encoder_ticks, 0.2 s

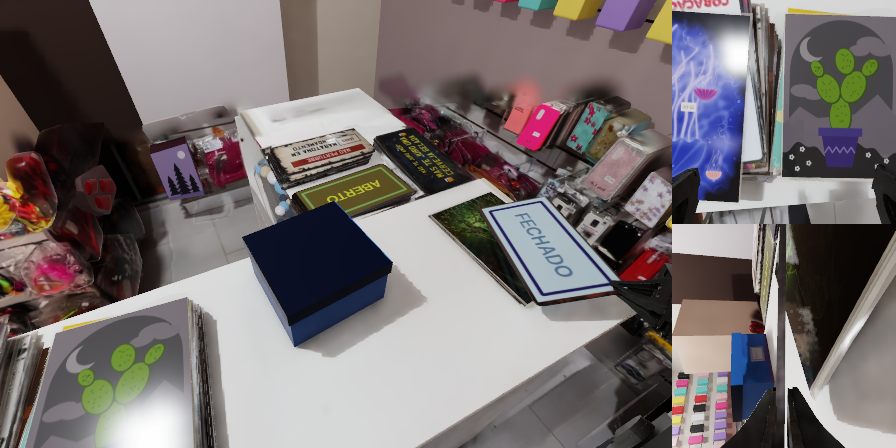R joints -81 136 79 -82 -70 -56, 200 -577 76, 89 40 -23, -17 -18 -97, 4. L joints 13 75 90 -79 7 11, 275 352 311, 45 -1 -89, 0 -100 1, 90. Camera 72 22 568, 67 -27 -69, -38 -93 0
1121,3592,2947,1119,1257,1416,4,2196,2902,3074,1145,2123,2178,90

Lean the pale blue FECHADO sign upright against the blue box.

1174,3502,2869,1064,1244,1304,0,2196,2902,3074,1145,2123,2178,90
